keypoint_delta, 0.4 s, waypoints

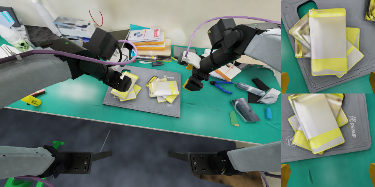R 208 412 282, -37 92 13, 31 -1 95, 93. L -102 414 266, 21 92 33, 87 -2 -49, 93. Camera 552, 0 90 43, 100 0 0

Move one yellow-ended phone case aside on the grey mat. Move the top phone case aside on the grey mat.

R453506526538496451445500461 L505500504499500508497498504
